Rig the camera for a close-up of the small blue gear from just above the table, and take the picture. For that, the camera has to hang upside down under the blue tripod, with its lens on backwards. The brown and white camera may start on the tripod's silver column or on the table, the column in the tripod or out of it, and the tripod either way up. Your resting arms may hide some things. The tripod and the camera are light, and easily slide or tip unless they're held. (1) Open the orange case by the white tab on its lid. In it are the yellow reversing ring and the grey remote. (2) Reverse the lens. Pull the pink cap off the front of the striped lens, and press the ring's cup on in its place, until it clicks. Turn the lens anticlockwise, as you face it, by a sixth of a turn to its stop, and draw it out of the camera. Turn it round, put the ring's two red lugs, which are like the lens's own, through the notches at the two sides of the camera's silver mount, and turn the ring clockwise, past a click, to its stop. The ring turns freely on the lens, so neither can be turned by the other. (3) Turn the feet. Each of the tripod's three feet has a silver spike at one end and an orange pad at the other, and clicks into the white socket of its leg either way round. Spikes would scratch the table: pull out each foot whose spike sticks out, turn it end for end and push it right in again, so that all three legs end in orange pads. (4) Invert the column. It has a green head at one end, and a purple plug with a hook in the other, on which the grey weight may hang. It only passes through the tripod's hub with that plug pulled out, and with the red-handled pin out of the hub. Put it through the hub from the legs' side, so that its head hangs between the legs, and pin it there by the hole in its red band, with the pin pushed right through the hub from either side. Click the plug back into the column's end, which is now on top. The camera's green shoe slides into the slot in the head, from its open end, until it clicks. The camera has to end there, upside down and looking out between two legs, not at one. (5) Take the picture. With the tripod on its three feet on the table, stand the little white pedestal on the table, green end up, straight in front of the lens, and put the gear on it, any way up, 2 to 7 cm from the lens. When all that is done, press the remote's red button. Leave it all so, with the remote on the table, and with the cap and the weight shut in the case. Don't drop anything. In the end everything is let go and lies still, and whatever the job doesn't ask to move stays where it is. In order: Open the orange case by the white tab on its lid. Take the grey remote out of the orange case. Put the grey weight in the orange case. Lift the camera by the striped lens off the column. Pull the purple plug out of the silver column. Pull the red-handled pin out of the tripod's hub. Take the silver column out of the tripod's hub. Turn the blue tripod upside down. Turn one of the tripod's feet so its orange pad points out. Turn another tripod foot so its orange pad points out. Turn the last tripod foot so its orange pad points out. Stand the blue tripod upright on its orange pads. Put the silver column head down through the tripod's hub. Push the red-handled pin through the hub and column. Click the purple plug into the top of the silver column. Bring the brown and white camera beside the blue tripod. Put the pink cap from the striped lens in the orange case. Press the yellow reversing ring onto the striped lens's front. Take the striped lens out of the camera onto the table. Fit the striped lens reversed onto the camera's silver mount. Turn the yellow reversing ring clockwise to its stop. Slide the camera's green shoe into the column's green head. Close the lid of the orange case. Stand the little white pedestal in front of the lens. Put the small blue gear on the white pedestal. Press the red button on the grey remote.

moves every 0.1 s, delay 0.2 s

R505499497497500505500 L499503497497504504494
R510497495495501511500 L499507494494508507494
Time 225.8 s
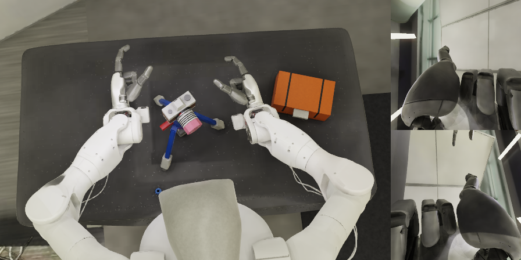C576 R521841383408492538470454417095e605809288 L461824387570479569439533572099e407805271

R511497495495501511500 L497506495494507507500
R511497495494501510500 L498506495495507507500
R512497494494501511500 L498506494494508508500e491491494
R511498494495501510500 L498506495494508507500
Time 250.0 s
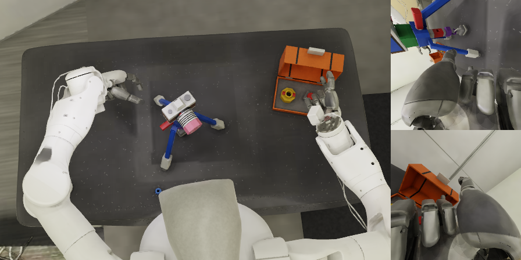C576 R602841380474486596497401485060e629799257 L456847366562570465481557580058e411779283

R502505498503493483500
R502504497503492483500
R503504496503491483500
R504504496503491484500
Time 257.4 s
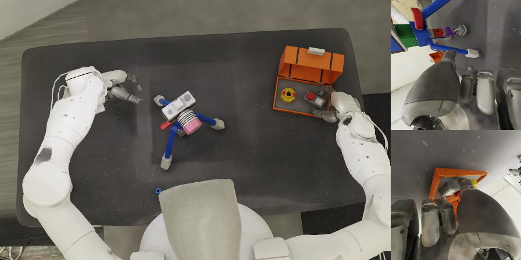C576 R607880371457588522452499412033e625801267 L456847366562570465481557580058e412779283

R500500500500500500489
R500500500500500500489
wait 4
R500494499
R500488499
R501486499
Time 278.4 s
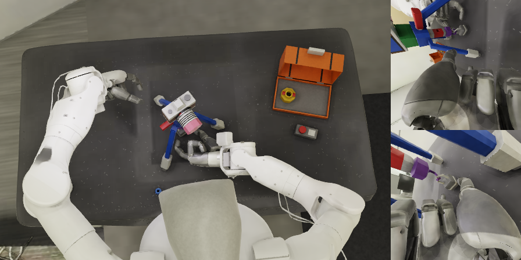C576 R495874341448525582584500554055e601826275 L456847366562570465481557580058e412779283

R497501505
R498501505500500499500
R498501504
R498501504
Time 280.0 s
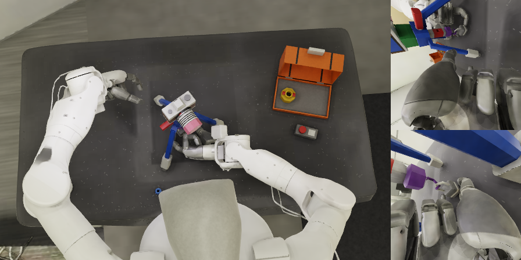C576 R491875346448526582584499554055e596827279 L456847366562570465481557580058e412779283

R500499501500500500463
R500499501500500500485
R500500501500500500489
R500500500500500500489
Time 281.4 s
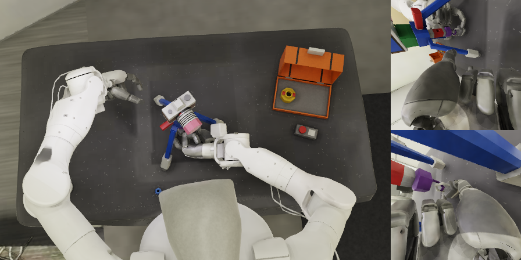C576 R491872347448526582584499554032e596826279 L456847366562570465481557580058e412779283

R504500495
R504501496
R503501497
R502500497
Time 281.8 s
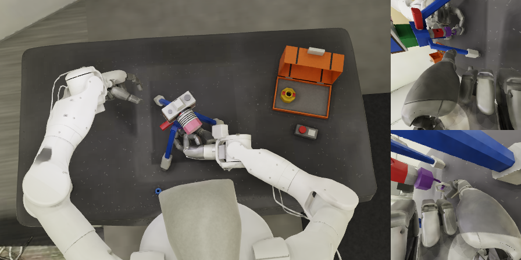C576 R492872345448526581584499554032e598826278 L456847366562570465481557580058e412779283

R502500497
R502501497
R503501498
R503500497
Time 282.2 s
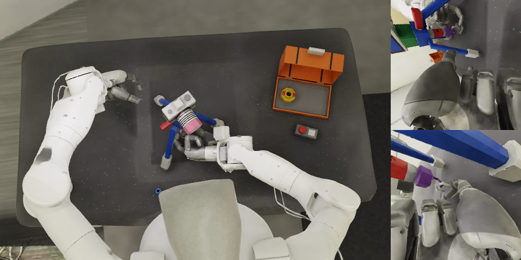C576 R493872344448526582584499554032e599826277 L456847366562570465481557580058e412779283

R502500497
R502500497
R502500497
R503501497
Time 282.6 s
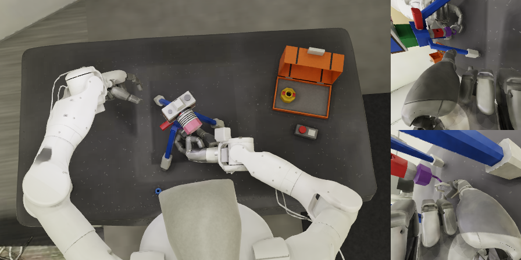C576 R494872343448526581584499554032e600825277 L456847366562570465481557580058e412779283

R503501497
R502500497
hold
hold
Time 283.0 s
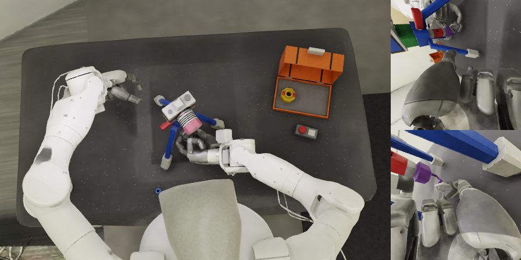C576 R495872342448526582584499554032e601825276 L456847366562570465481557580058e412779283

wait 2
R505498499
R510494498
R512493498
R512493497
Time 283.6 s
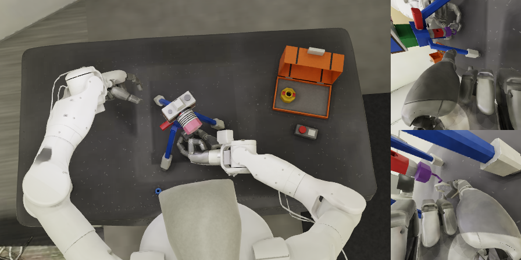C576 R497871341448526582584499554032e603824275 L456847366562570465481557580058e412779283

R512493497
R513493498
R513493497
R512493497501500501490
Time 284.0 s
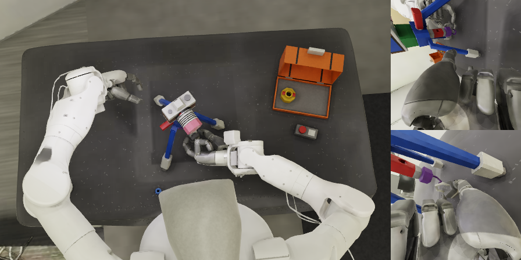C576 R502868340448526582584499554032e608821273 L456847366562570465481557580058e412779283

R511493497
R512493498
R512493498
R512493497
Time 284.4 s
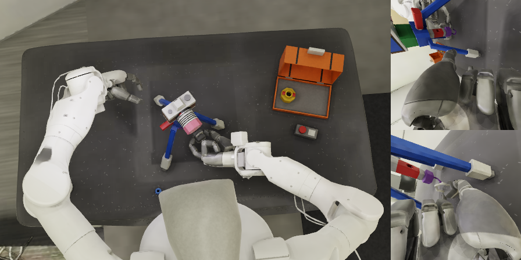C576 R507865339448525582584499554032e612818271 L456847366562570465481557580058e412779283

R512493497
R512492497
R512492497
R512493498501500501490
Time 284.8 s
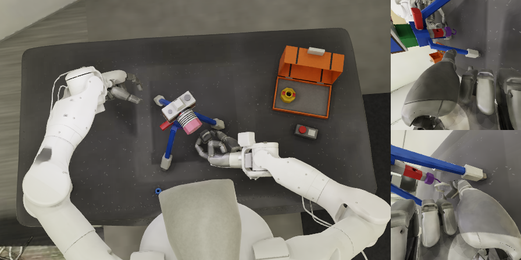C576 R512862337448525582584499554032e616815269 L456847366562570465481557580058e412779283

R512494498
R513494498
R513493499500501500490
R513494499
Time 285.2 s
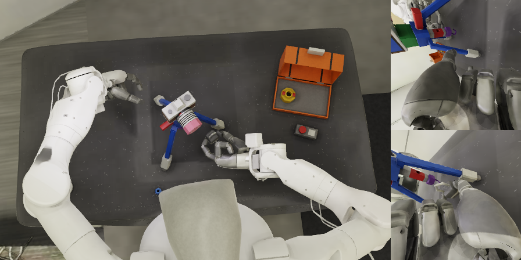C576 R517859336448523582584499554032e620811267 L456847366562570465481557580058e412779283

R513494499
R513494498500501500490
R513493498
R510495499501501501490
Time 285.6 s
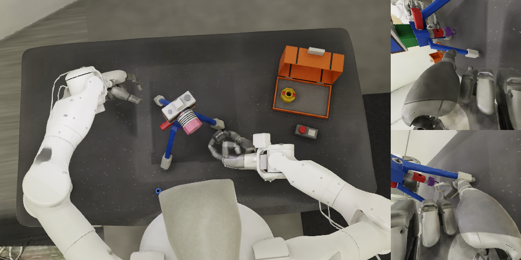C576 R522856336449523583585499553032e623807264 L456847366562570465481557580058e412779283

R510497501501502501490
R512498503500503500490
R514499504500503500490
R514499504500503500490
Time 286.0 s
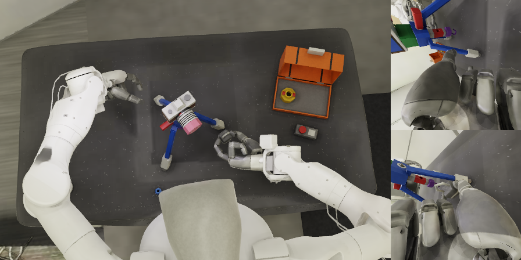C576 R527855336451522584586499550032e626803262 L456847366562570465481557580058e412779283

R514499504500503500490
R513498504500503500490
R514498504500503500490
R508499502
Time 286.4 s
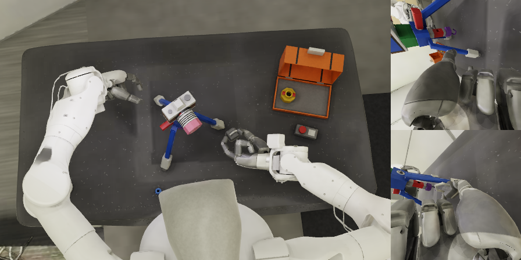C576 R533854338455522586589499546032e628800261 L456847366562570465481557580058e412779283

R508501504500503500490
R511501506500504500490
R513502507500504500490
R512502507500504500490
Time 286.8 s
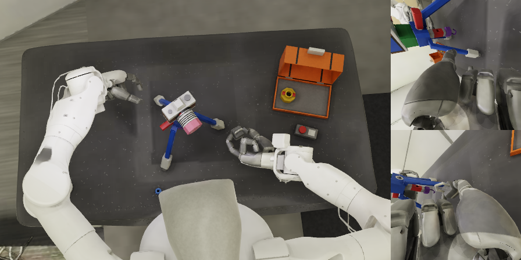C576 R537854339459522588590499543032e629798259 L456847366562570465481557580058e412779283

R512502507500505501490
R512502507500505501490
R512502507500504500490
R512502507500504500490
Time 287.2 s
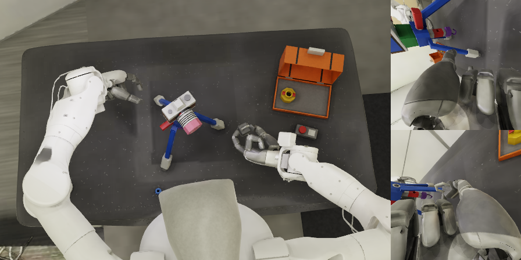C576 R542855342464522591593500536032e629797259 L456847366562570465481557580058e412779283

R512502507500504500490
R512502507501504500490
R513502507501505500490
R513503507500505500490
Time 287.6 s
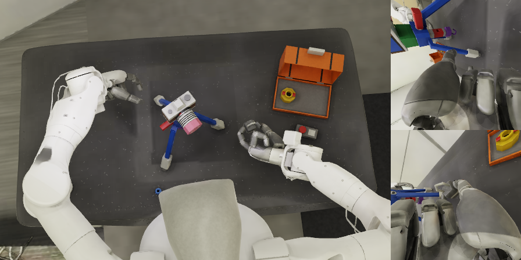C576 R547856345470522593595500531032e630796258 L456847366562570465481557580058e412779283

R512502507500504500490
R512502507500504500490
R512502507500504500490
R512502507500504500490
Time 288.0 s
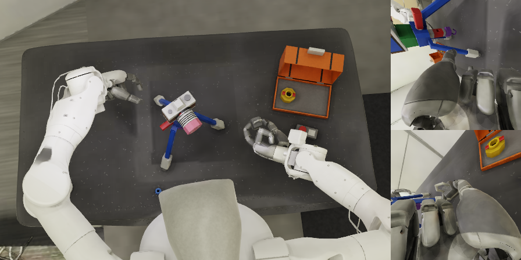C576 R552857348476522595597499525032e630796258 L456847366562570465481557580058e412779283

R512502507500505500490
R512502507500505501490
R513503507500504500490
R513502507500504500490
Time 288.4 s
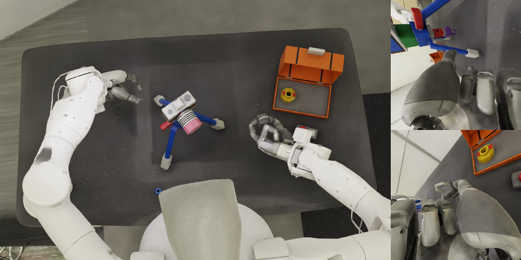C576 R557858351482522596598500518032e630796257 L456847366562570465481557580058e412779283

R512502507500504500490
R512502507500504500490
R512502507500505500490
R512502507500505501490
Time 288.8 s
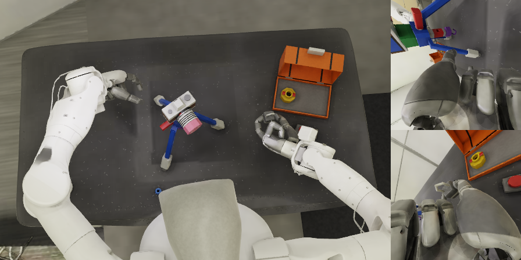C576 R563859354488522597599499512032e630795257 L456847366562570465481557580058e412779283

R512503507500504500490
R512502507500504500490
R512502507500504500490
R512502507501504500490
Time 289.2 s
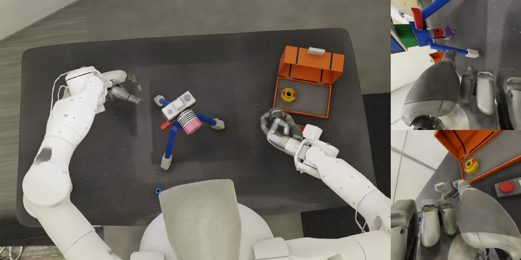C576 R568860357495522597600500506032e630796257 L456847366562570465481557580058e412779283

R511502507501505501490
R511503507500505501490
R512503507500504500490
R512502507500504500490
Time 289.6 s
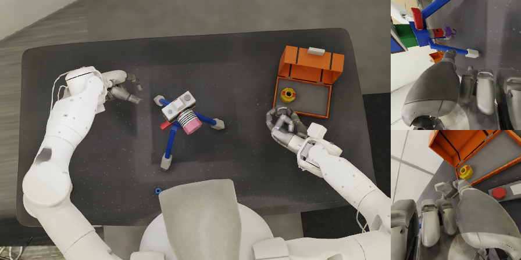C576 R573861359501521598600500499032e630796257 L456847366562570465481557580058e412779283

R512501507500504500490
R512502507500504500490e499507497
R512502507500505500490e498508497
R511504505500504500490
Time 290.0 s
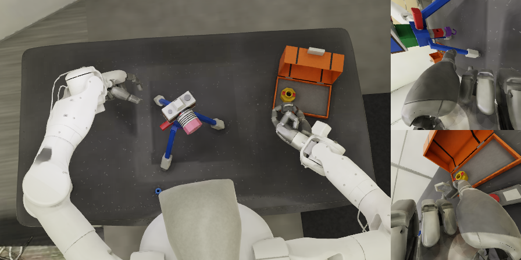C576 R578862363507521598600500493032e630797257 L456847366562570465481557580058e412779283

R512503507500504500490
R512503507500504501490
R511502507500505501490
R511501507500505500490
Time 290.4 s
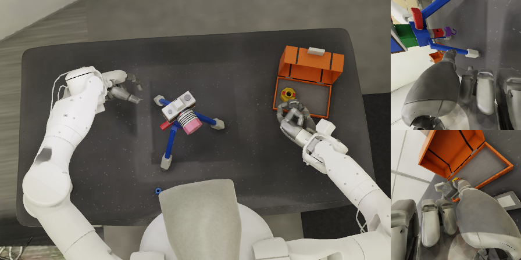C576 R584864365513521597599500487032e629799257 L456847366562570465481557580058e412779283

R512502507500504500490
R512502508500504500490
R511501508500504500490e497510497
R511501507501504500490e497511496
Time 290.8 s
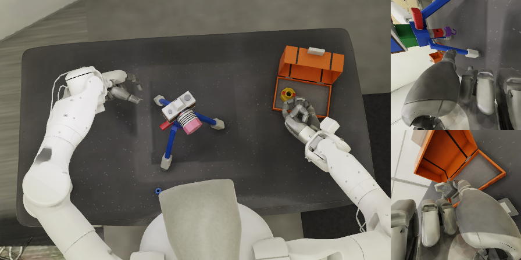C576 R589864368519522596598500480032e628801257 L456847366562570465481557580058e412779283

R511505505500504500490
R512503507500505500490
R512502507500505501490
R512502507500504501490
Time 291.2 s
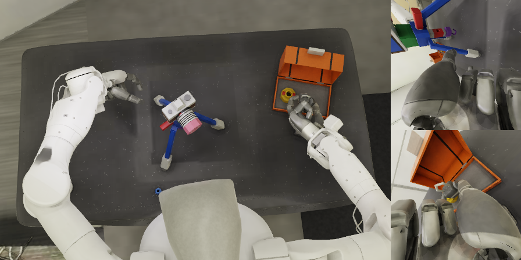C576 R594865371526521594597500474032e627804257 L456847366562570465481557580058e412779283

R512502507500504500490
R511502507500504500490e495513497
R511502507500504500490e494515497
R511505506500504501490
